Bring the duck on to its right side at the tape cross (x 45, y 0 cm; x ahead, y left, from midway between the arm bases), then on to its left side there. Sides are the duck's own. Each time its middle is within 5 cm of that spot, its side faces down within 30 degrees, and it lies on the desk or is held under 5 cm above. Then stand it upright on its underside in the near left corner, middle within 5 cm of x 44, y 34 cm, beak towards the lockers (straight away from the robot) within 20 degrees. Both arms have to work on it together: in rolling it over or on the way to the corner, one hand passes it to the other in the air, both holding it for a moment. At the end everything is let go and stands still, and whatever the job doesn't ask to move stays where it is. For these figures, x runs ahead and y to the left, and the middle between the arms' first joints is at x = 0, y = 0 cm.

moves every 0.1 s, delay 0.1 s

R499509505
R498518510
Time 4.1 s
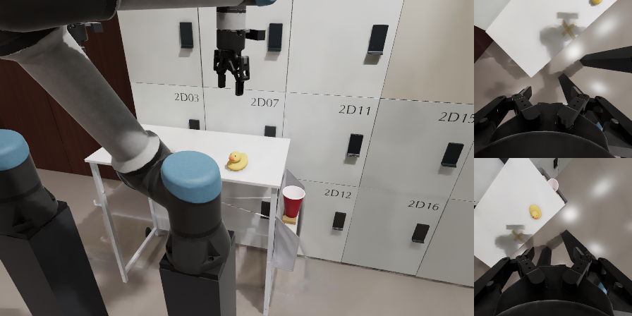C528 R498557454497600499556501417085 L379555486500600498557498418085

R497536520502497498500
R495551528504495496500
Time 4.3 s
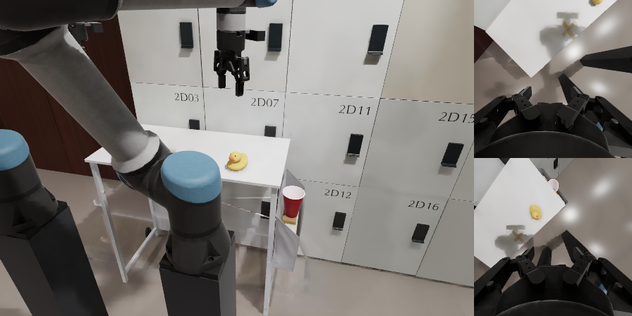C528 R498559456497600499556501417085 L379555486500600498557498418085

R495567536507492493500
R494579542509489490500
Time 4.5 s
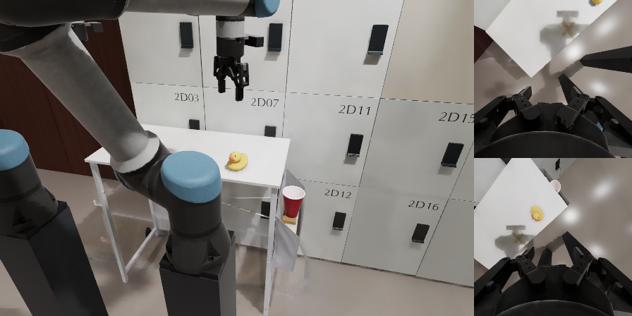C528 R498565459499600502558502418085 L379555486500600498557498418085

R495587545511487488500
R495592546512485487500
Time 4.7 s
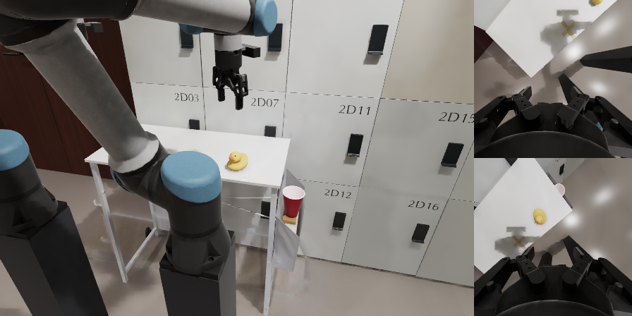C528 R498574465504600506562503421085 L379555486500600498557498418085

R496595546513483485500
R498596546514482484500
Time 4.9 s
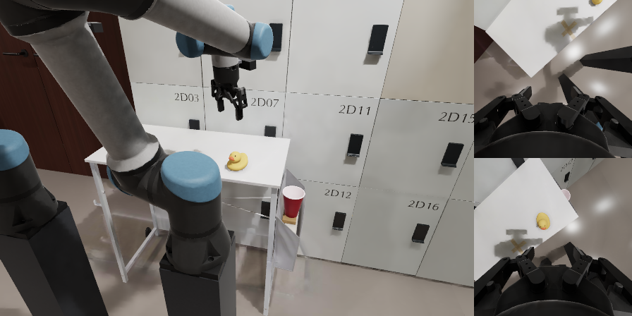C528 R498585471509599512567503426085 L379555486500600498557498418085

R500591541514482484500
R502585537514482484500
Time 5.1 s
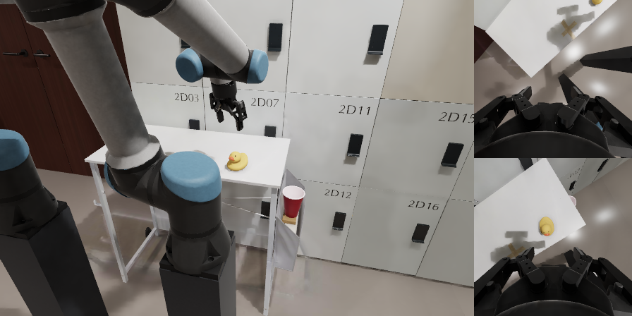C528 R498597478514597519573503431085 L379555486500600498557498418085

R503573529512484486500
R504562523510487488500
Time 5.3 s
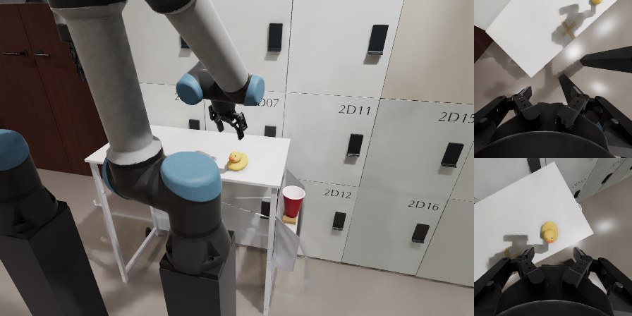C528 R498607483519595526578502437085 L379555486500600498557498418085

R504548516507491492500
R503537510504494495500
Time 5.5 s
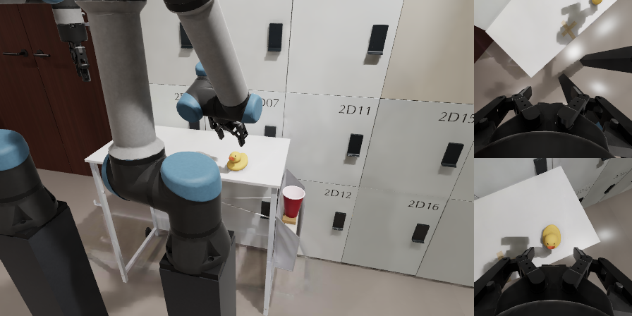C528 R499614486522592531581501441085 L379555486500600498557498418085

R502525505502497498500
R500516502
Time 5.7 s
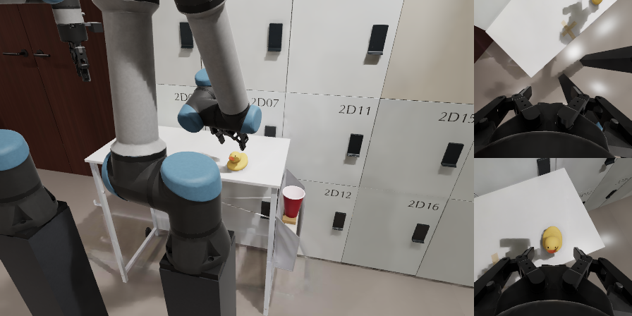C528 R500617487523591534582500443085 L379555486500600498557498418085

R499509500
R499506498
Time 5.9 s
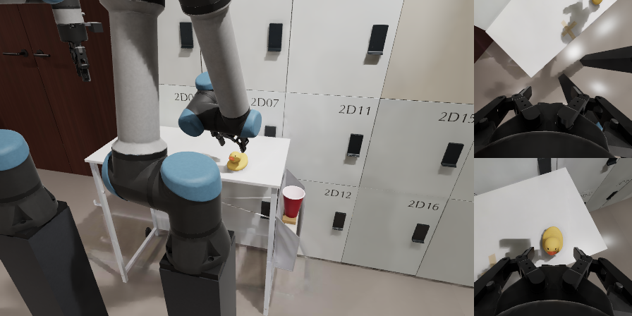C528 R500619487523591534582500443085 L379555486500600498557498418085

R499504498
R499503497
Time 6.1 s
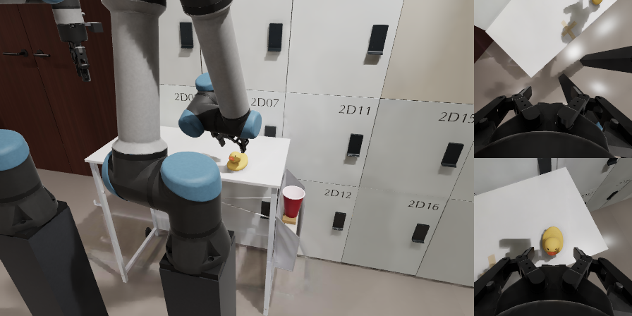C528 R500619487523591534582500443085 L379555486500600498557498418085

R499503497
R499502498
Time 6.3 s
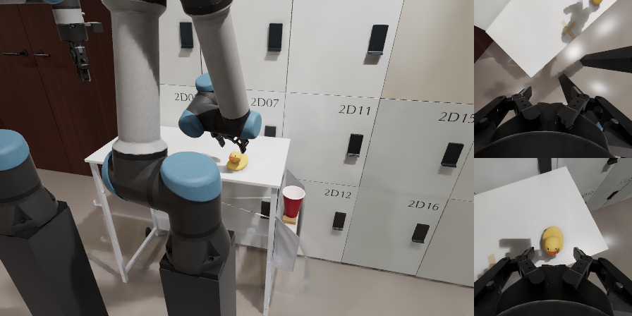C528 R500619487523591534582500443085 L379555486500600498557498418085

hold
hold
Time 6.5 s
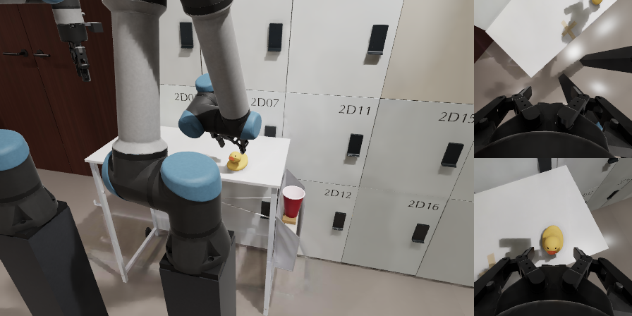C528 R499620487523591534582500443085 L379555486500600498557498418085

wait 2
R501505503
R502512505500501499500
R504522509500502498500
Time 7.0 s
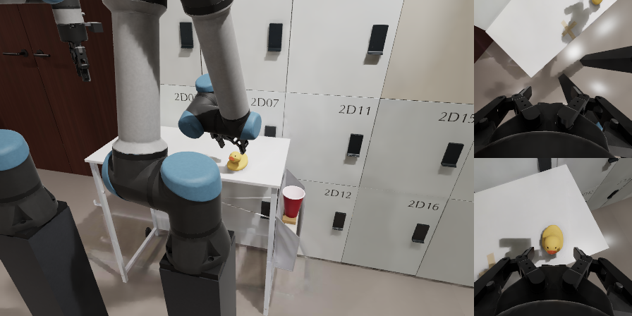C528 R499621487523592533582500443085 L379555486500600498557498418085

R506531513501503498500
R507532514501503498492
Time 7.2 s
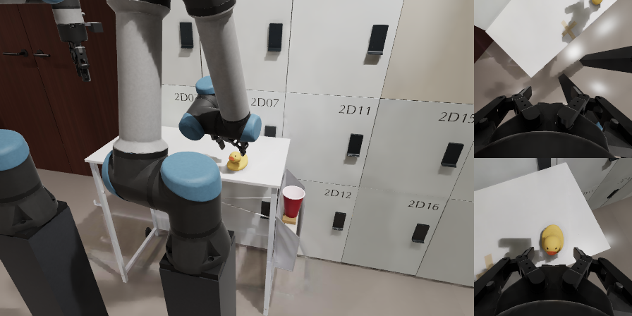C528 R500624488524591533582500442085 L379555486500600498557498418085

R507531514501502499492
R506524511501501499483
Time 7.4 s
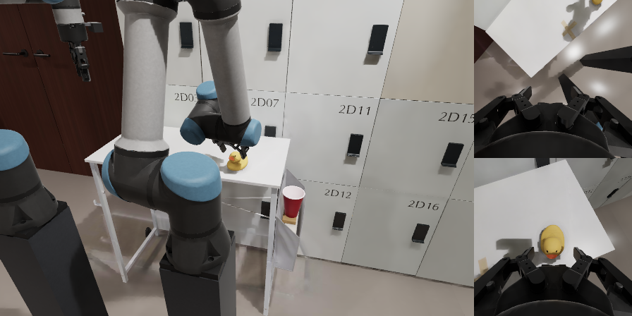C528 R501628489525591533581499441084 L379555486500600498557498418085

R505518509501501499483
R504511507500500499460
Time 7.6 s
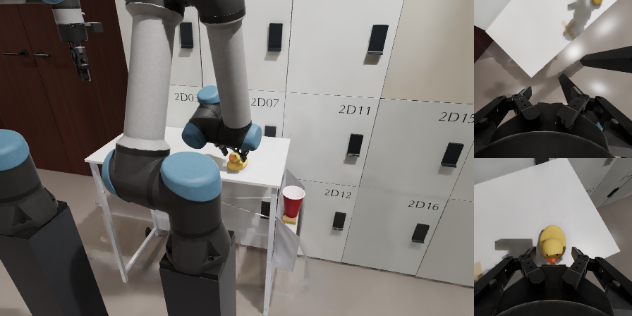C528 R501631490525591533581499441076 L379555486500600498557498418085

R503506505500500499460
R502503504500500500460
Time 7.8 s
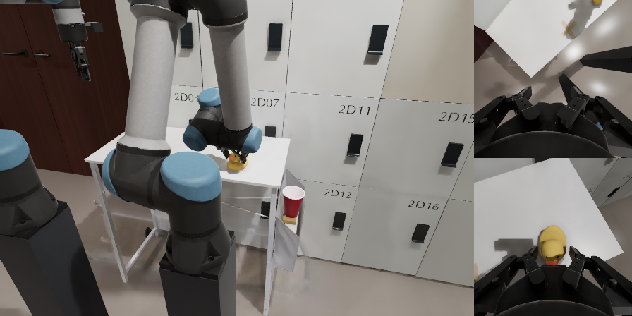C528 R502632491525591533581499441067 L379555486500600498557498418085

R501501503500500500460
R501500502501500500460
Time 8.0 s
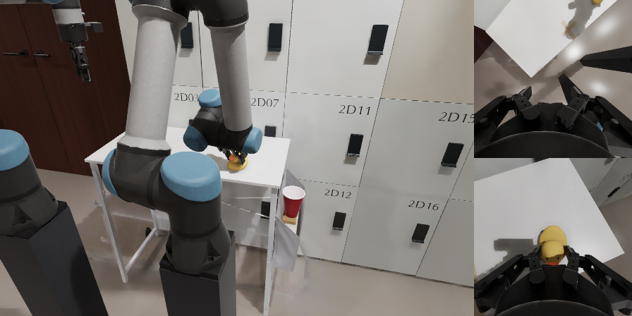C528 R502633491525591533581499441042 L379555486500600498557498418085

R501499502500500500460
R501499502500500500460
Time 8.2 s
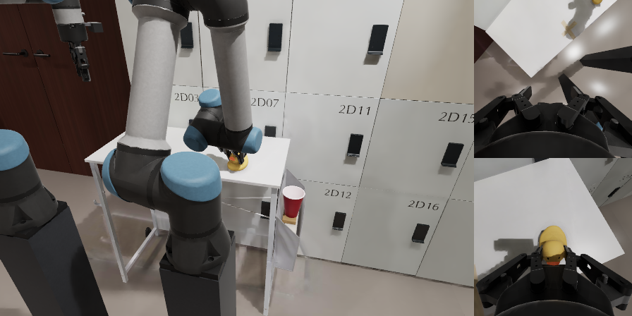C528 R502632491525591533581499441041 L379555486500600498557498418085

R500500501500500500460
R500500501500500500460
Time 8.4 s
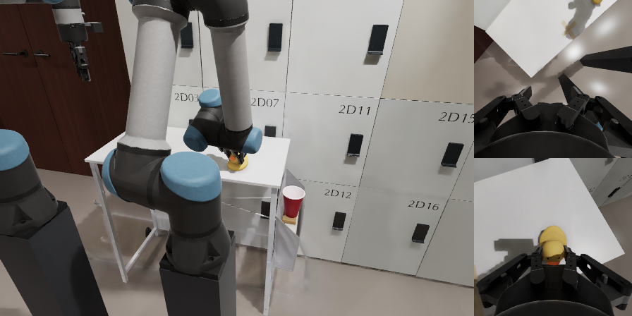C528 R502632491525591533581499441041 L379555486500600498557498418085

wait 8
R499489501500501500490
R497478502500502500490
R491470504500511499490
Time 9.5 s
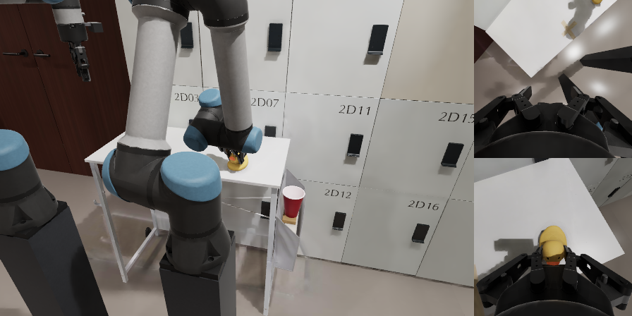C528 R502632491525591533580499441040 L379555486500600498557498418085

R486464506500519499490
R482464508498529497490
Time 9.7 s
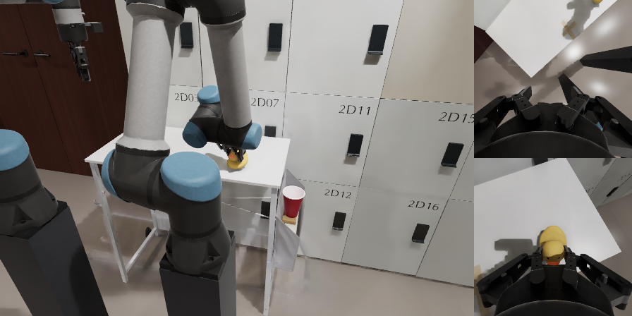C528 R501628491527591531578499437040 L379555486500600498557498418085

R479466509495536495490
R476470510491539494490
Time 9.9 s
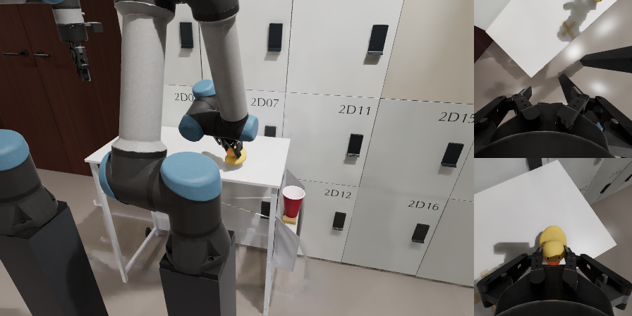C528 R498624492531591526569497427040 L379555486500600498557498418085

R474472511488540492490
R473475511485540492490
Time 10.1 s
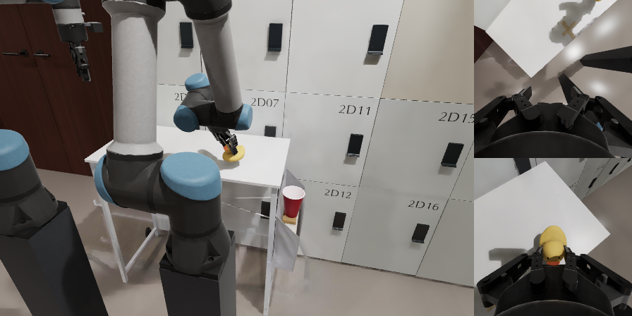C528 R496622493536592516555492417040 L379555486500600498557498418085

R471476512483540492490
R470478512481540494490
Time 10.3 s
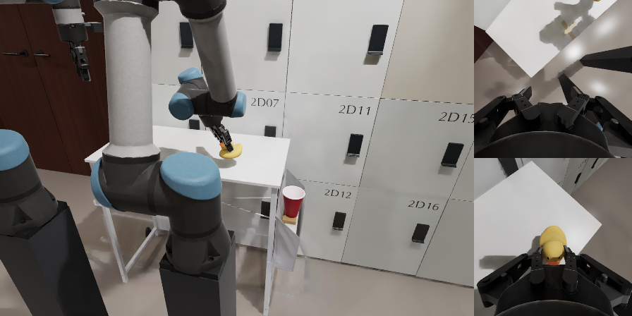C528 R492619494541591503540485410039 L379555486500600498557498418085

R469480512480540495490
R468483512479540497490
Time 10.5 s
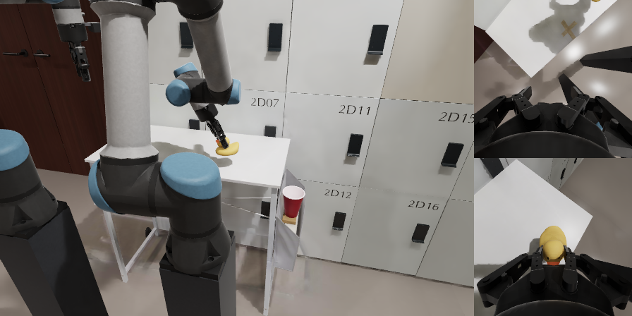C528 R489617496542590488524477406039 L379555486500600498557498418085

R467485512479540499490
R466487512479540501490
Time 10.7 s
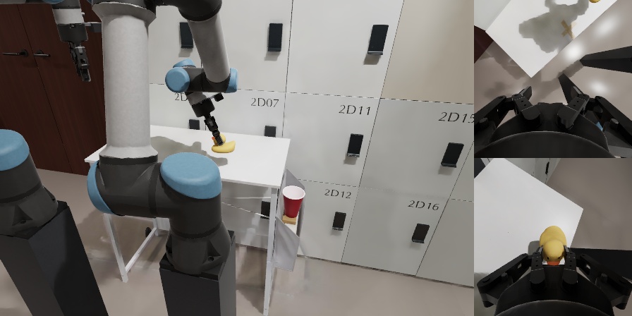C528 R485615497539588473508468406040 L379555486500600498557498418085

R466489511480541503460
R465491511480541505460
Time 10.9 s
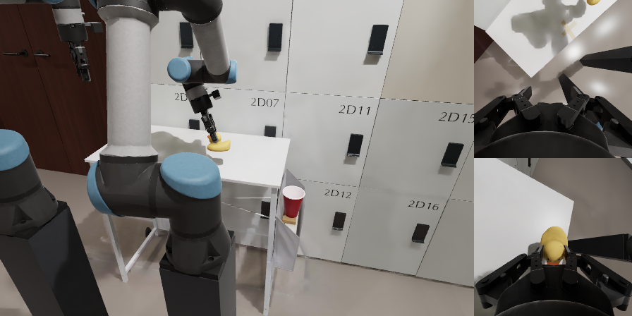C528 R481614498533585460492460409043 L379555486500600498557498418085

R465492512480541507460
R466494512481541509460
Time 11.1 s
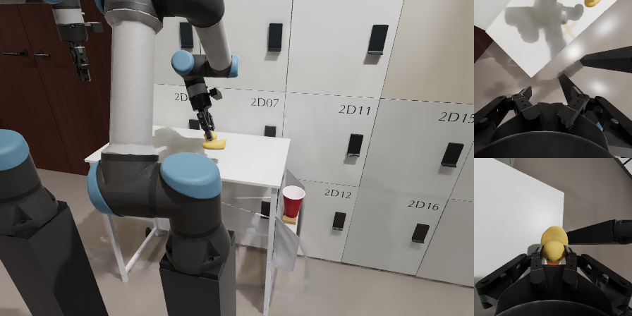C528 R477613499523582448478452415043 L379555486500600498557498418085

R467496512482541510490
R467498512483541512490
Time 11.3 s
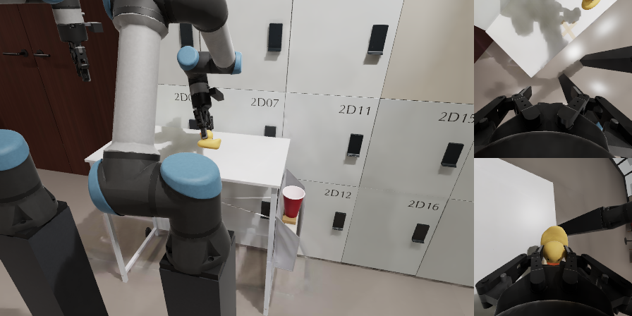C528 R472613501510578438466445424040 L379555486500600498557498418085

R468500511484541513460
R469501511486541515460
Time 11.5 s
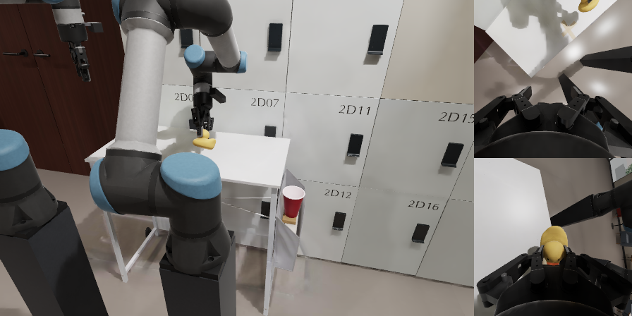C528 R468613502495574433457438435039 L379555486500600498557498418085

R470503511487541516460
R471504510489541518490
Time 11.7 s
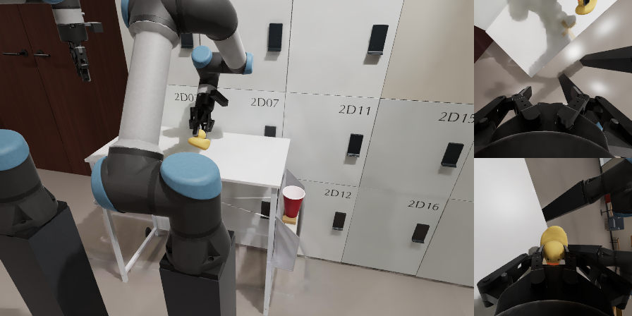C528 R465613502479569431451431447039 L379555486500600498557498418085

R472506510490541518490
R474507509492541519490
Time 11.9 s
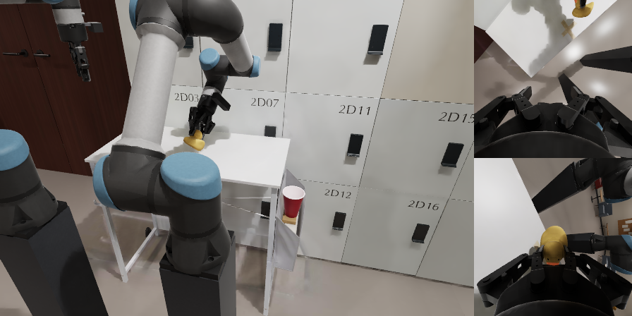C528 R461614504462563433448425459039 L379555486500600498557498418085

R476509508493541520490
R478511506495541521490
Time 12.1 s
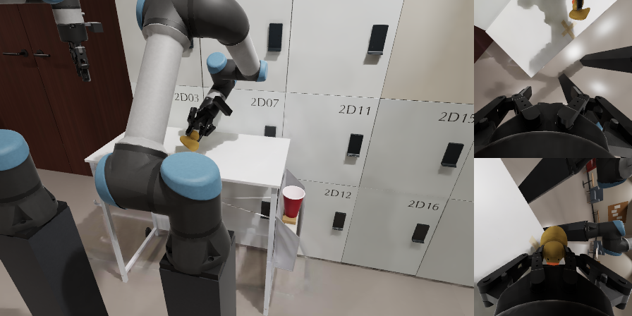C528 R458615504446558439448420470039 L379555486500600498557498418085

R479512505497541521490
R481513503499541521490
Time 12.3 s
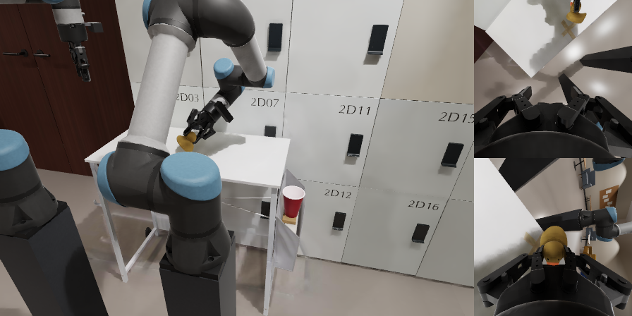C528 R455617505431551448451415481039 L379555486500600498557498418085

R483513502501541521490
R486513501502538519490
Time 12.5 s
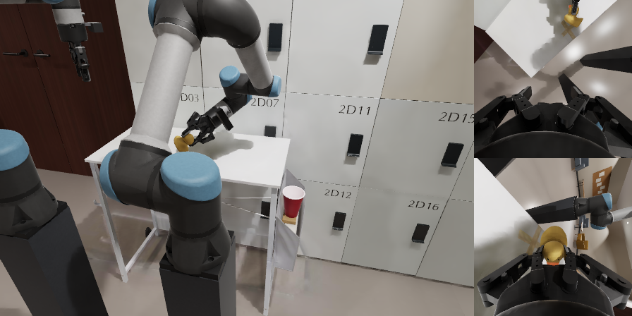C528 R452619505419544461457410490039 L379555486500600498557498418085

R489513500503536518490
R491514499504530515490
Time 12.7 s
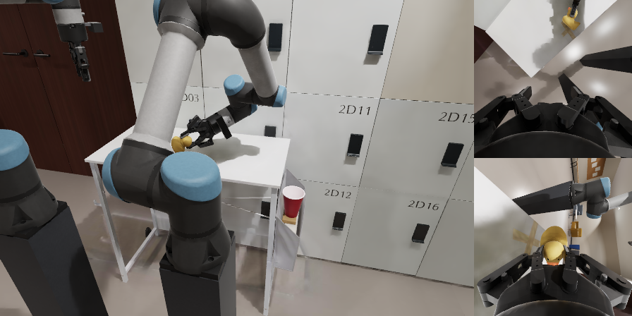C528 R451621505411537475463407496039 L379555486500600498557498418085

R493515498504526513490
R495515498504519510490
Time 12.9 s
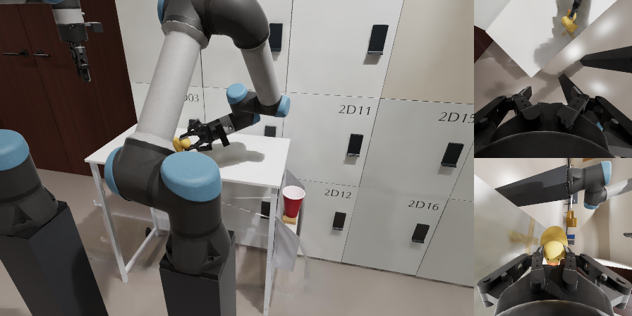C528 R450622505406531487469405499039 L379555486500600498557498418085

R496515497503514507490
R497511498502508504490
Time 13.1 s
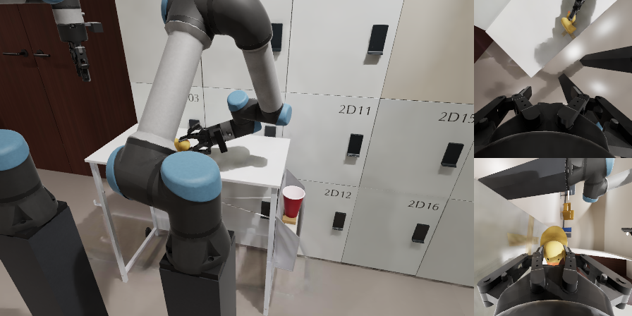C528 R449624505404528495472404500039 L379555486500600498557498418085

R498508498502505502490
R499504499
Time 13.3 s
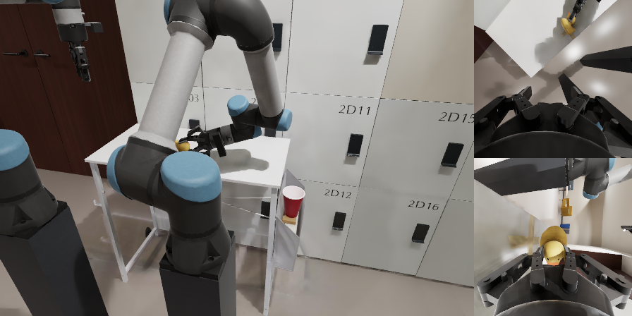C528 R449626504404526498474403500039 L379555486500600498557498418085

R500502500
hold
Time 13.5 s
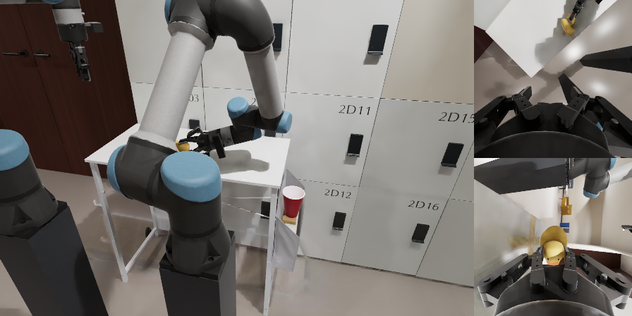C528 R449626504403526499474403499039 L379555486500600498557498418085

hold
R500496500496500498490 L508504501
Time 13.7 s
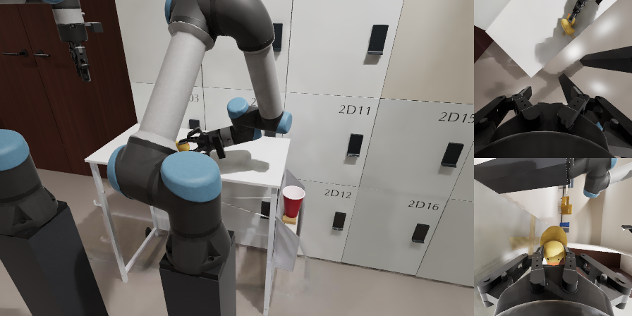C528 R449626504403526499474403499039 L379555486500600498557498418085

R500491500493501495490 L516508501
R500488500485501490490 L532517502501500499500
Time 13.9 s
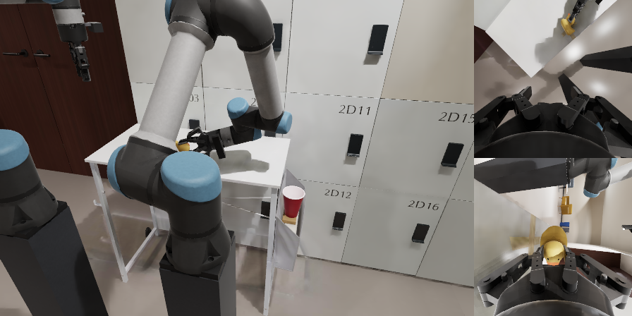C528 R449626504404527499473404501039 L380555486500600498558498418085

R500485500480502486490 L546524503502499499500
R500484501473502481490 L560532505504498497500
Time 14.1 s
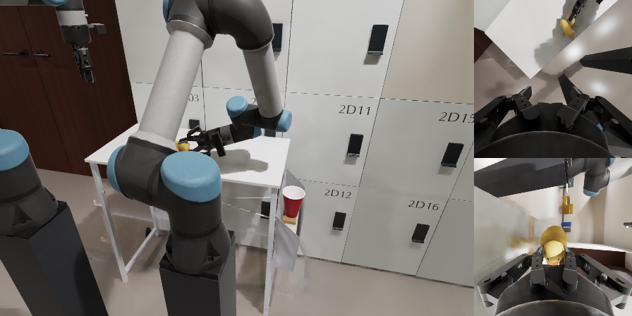C528 R449624504405530498469405507038 L384557486501600498558498418085

R500483501469502478490 L570538506506497497500
R500484501465503476490 L577544507508497496500
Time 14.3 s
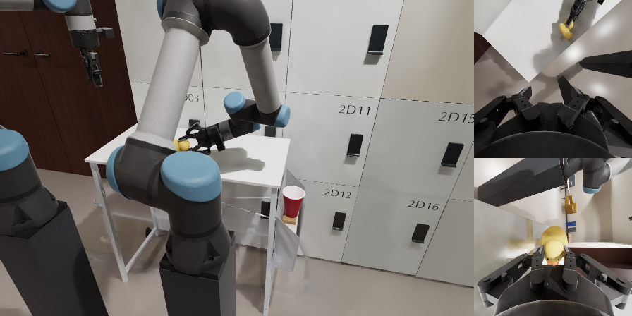C528 R449623504407537495462409518038 L391561487502600500558499419085

R500485502464503474490 L580547507509497495500
R501486502463503473490 L581550508510496494500
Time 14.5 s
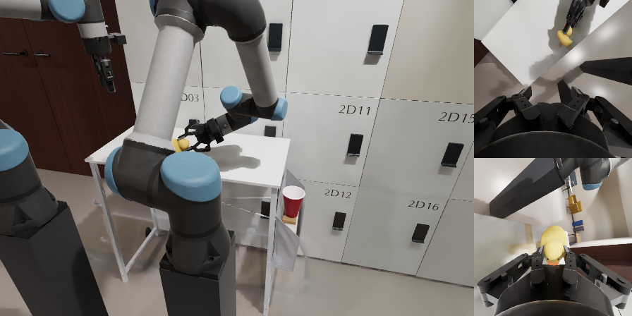C528 R449621504411545489454417532038 L401567488503600504559501420085

R501487503463503473490 L580552508510496494500
R501489503463503473490 L578555510511496493500
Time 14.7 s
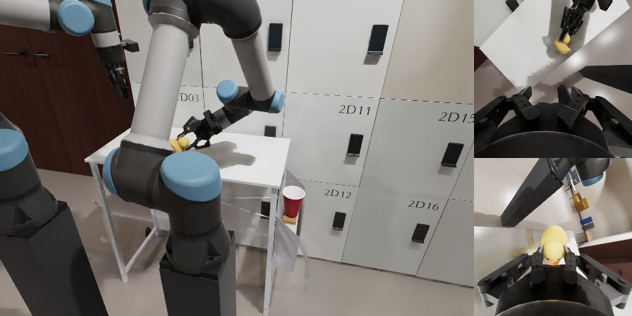C528 R449620504417553482446429545038 L411573489505600508561503421085

R501490503463503473490 L576557511511495493500
R501492503465503474490 L573560513512495493500
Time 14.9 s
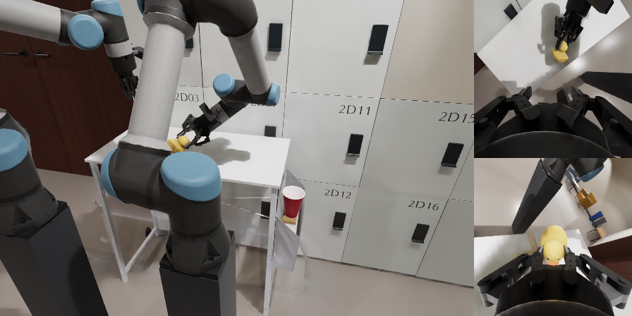C528 R449619504423558475439443556038 L420579491508599513562505422085

R501494503467503476490 L570563514513495492500
R501496502472502479490 L561563515513495492500
